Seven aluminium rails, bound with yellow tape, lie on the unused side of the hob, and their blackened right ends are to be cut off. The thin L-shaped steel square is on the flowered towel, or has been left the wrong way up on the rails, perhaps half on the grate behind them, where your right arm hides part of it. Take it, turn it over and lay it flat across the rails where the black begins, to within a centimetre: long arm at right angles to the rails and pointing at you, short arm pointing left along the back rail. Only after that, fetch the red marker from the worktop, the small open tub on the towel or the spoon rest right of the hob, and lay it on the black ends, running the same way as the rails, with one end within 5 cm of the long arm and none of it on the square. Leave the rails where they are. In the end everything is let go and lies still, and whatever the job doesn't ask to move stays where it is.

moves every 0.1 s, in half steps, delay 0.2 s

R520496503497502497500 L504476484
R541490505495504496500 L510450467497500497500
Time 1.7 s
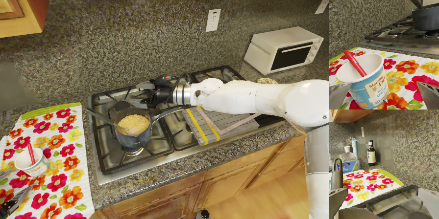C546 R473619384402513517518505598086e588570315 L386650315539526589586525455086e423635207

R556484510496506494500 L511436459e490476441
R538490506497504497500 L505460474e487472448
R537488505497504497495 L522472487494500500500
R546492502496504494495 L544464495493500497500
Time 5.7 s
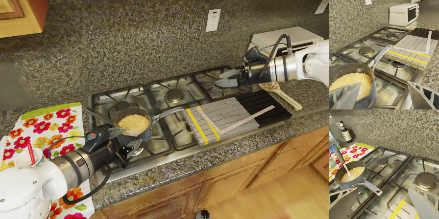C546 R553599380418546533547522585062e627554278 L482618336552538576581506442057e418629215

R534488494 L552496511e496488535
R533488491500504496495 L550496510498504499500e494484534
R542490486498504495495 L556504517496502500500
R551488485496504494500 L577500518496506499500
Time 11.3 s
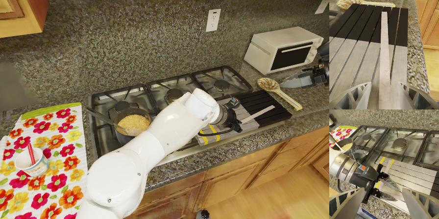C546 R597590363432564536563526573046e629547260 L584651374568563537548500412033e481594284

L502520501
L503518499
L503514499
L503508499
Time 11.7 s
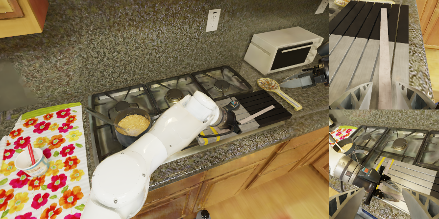C546 R597590363432564536563526573046e629547260 L584653375568563537547500412029e483595284

L501508498
L499508497
L499508497
L499508497
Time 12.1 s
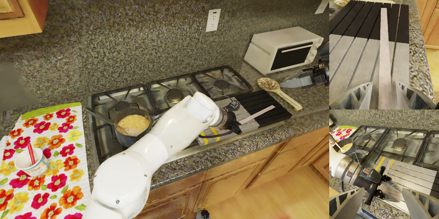C546 R597590363432564536563526573046e629547260 L585653375569562537547500412029e483595284

L499508497
L499508497
L499508497
L499506497
L499506497
L499506497
L499506497
L499506497
L499506497499500502471
L499506497499500502471
L500506494498500499484
L500506494498500499485
L500506494497500501485
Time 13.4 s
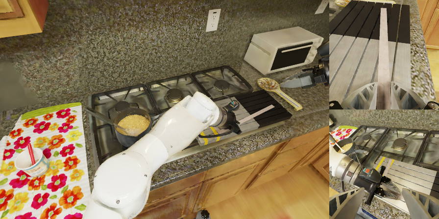C546 R597590363432564536563526573046e629547260 L584653375568562538548501412016e483595284

L500492494
L498478493
L482440487
L466404483
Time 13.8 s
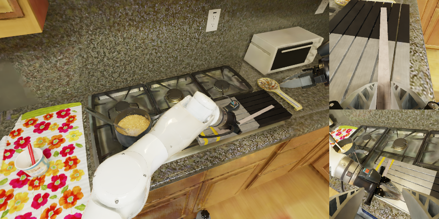C546 R597590363432564536563526573046e629547260 L584653374568564536548500412016e481593284

L456384488
L456388486
L474426495
L492466504
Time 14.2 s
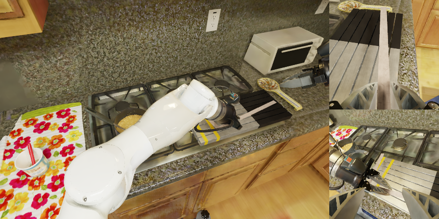C546 R597590363432564536563526573046e629547260 L577636369567565536547499412016e472587284

L501490503e496506500
L501490503
L503488503
L503486503
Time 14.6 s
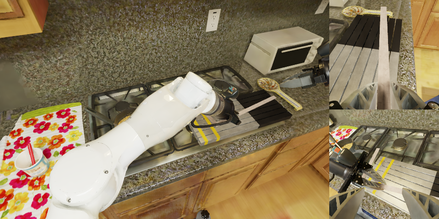C546 R597590363432564536563526573046e629547260 L575633369567564536548500412016e469585284

L501490503
L499494502
L499496502
hold
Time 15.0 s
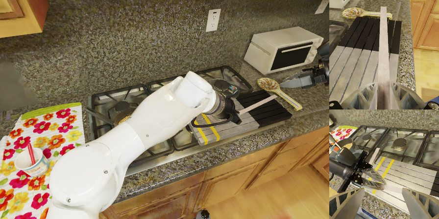C546 R597590363432564536563526573046e629547260 L576632369568563537548500412016e469585284

hold
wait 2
R482498496497498501500 L478486483515508501490
R465496491495496502500 L459472467526516504490
R469496493497496503500 L458480476520512503490
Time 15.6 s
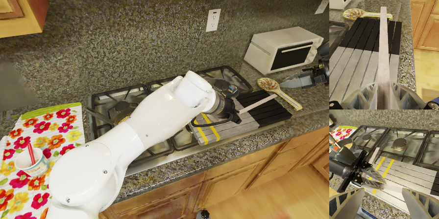C546 R595590363431564535563528573046e629547260 L574629367570561538544506410016e464585282

R468496494497496503500 L455480479520510503490
R462496492494496504500 L453474465526516504490
R469496493497496503500 L460478476520510503490
R471496493497496503500 L455480477519510505490
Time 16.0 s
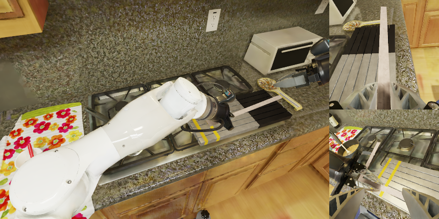C546 R589589362429563531560531573046e629546261 L567625361572556541535521409016e452583279

R462494492494496504500 L453474465528516506490
R469496493495496502500 L460480476520510503490
R469498493497496501500 L457482478520510503490
R459496491494494504500 L452472467528516504490
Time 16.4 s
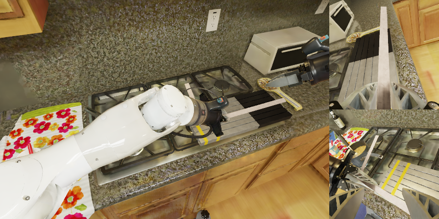C546 R583588360427562528558535574046e628546262 L559620355575551543526537411016e440581272

R469496493497496503500 L461480479518508503490e456506469
R469496493497496503500 L459482483520508503490e459512467
R460494492494496504500 L460474470529514502490
R450494490494494504500 L447470471535514503490
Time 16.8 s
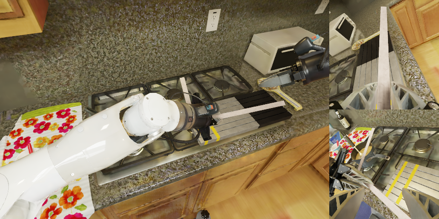C546 R576587359424561524554539574046e627545263 L552614350578545544517554417016e430581264

R451496488494494504500 L445474477535514503490
R452496486492492505500 L448476480535512503490
R451496488492492505500 L449476481535512503490
R452496486492494505500 L453478482533512502490
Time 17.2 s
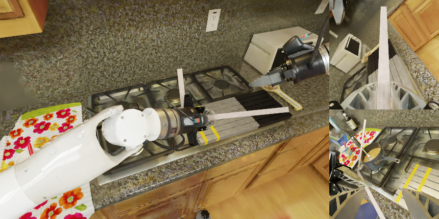C546 R567586357421559519550543575046e626544264 L544609345582535546508572431016e422583256

R451496484493494506500 L451482488534510500490
R451496482493492506500 L455482489536510501490e472530455
R454496481492492505500e482486513 L455484489534510500490
R455498477489490507500e482486515 L459478491535510498490
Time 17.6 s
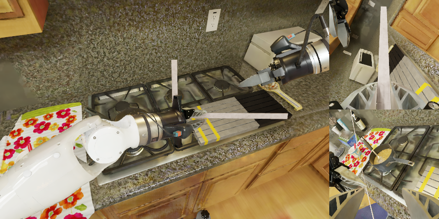C546 R558585354418556512545549575046e624543267 L536604341586524545501588452016e416585247

R456500475489490507500 L457480495537508499490
R461500473488490508500 L458480499537508499490
R464498470488490508500 L458482499536508496490
R471500468488490508500 L459482502536508496490
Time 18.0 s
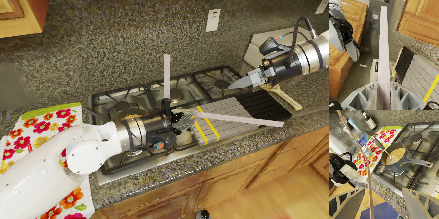C546 R550584349415552503537557574046e622542269 L529599339590511542499598478016e413590241

R477502466490490509500 L461484502535508498490
R484502464489490511500 L463482503536508496490
R488500463488490510500 L463482501536508496490e503536499
R496502464488490508500 L463484501536508496490
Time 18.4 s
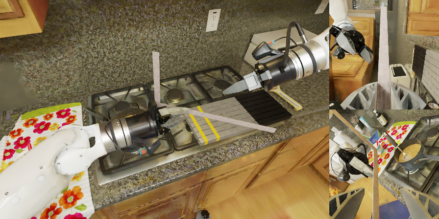C546 R544583342411546492527565571046e623544270 L520594337594497535501600508016e412596239

R501508464488490508500 L466478500537508497490
R501508464488492508500 L466480500537510497490
R499506463488492508500 L466480500536510496490
R499502463488490510500 L467482503536510496490
